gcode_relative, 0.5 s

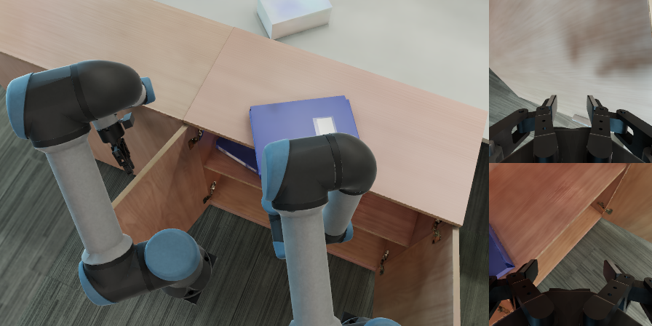R 352 6 -194, 31 -31 -90, -74 -68 -2, 85. L 240 585 -93, -45 -56 -70, -57 -42 70, 40. Camera -133 15 1213, 37 16 -91, 39 -92 0

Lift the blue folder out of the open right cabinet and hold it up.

T1 G91 G1 X74.4 Y107.6 Z-58.1 A0.6 B-21.7 C14.2 S85.0
T2 G91 G1 X-0.2 Y-3.9 Z-12.0 A-1.7 B-0.2 C1.3 S39.8
